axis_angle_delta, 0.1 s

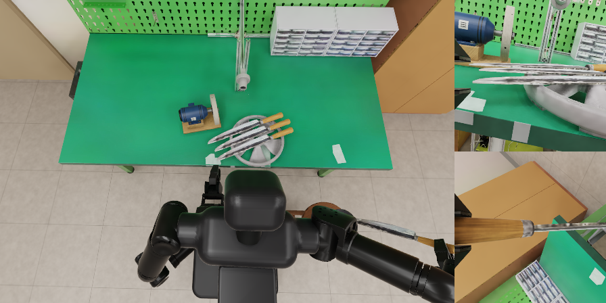R -13 -733 305, 89 -26 -39, 44 73 52, 30. L 308 125 67, 96 -8 -28, -29 -18 -94, 29. Camera -11 52 1283, 32 2 -95, 4 -100 -1

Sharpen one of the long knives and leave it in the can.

right position: -0.3 -1.6 -0.1; rotation: -0.97 0.07 -0.24 2.1; gripper: 0.0
left position: 0.0 0.0 0.0; gripper: 3.0
